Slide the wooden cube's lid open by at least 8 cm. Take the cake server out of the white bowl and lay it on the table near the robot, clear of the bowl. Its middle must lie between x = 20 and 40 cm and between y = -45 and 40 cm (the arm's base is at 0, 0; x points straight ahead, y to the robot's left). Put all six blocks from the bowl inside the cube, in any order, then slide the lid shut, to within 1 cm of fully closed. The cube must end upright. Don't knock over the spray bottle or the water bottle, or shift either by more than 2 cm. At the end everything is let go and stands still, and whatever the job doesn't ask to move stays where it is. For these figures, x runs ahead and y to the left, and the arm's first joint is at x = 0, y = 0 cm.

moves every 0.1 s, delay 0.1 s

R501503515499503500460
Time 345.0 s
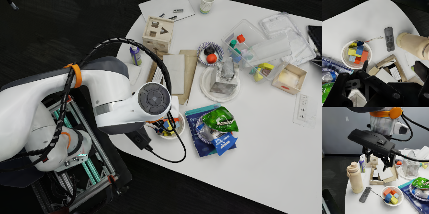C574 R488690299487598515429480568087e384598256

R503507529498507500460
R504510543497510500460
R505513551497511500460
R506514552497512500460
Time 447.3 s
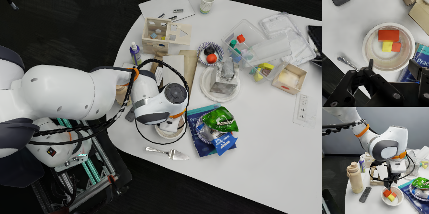C574 R514735301499600499584502554070e423596281

R515501491
R514500493
R514500494
R514500494
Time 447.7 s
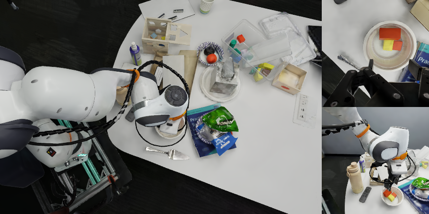C574 R514735300499600499584502554070e424596281

R515500494
R514500495
R512499497
R509499499
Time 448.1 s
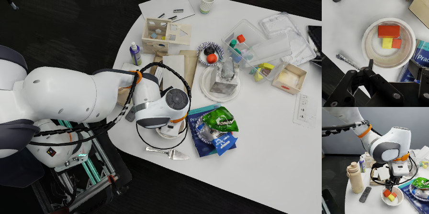C574 R516735298500600500585500553070e424597281

R505499501
R501500502
R499499502
R498499502
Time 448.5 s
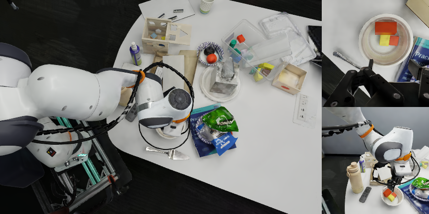C574 R518735298501600499585500553070e426597283

R497499501
R497499501
R497499500
R497499500
R497499500
R497499500
R497499500
R498499500
R498499501
R499499501
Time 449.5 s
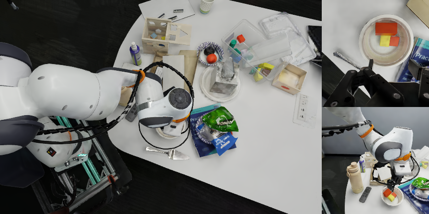C574 R517735298500600499584500554070e426597283

R499498501
R494509510
R488519519
R489519518
R489529520499501500500
R491536520
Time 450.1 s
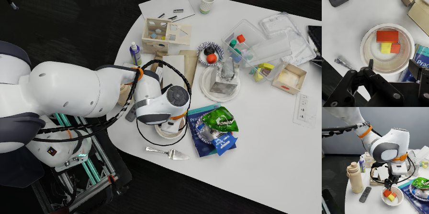C574 R513738303498600501584502554070e426598285

R491541520
R495544514498501498500
R499543507498500498500
R503538500498500498500
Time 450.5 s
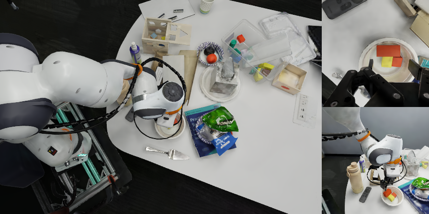C574 R510747310497600501585502552070e430600291

R505531496498499498500
R506526494498499497500
R508522495499499497500
R508519495499499497500
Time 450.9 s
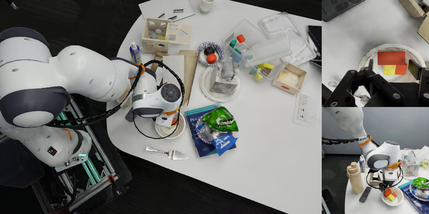C574 R509754310497600500586503551070e434603296

R508518495
R508518495499498498500
R508518496
R508518496
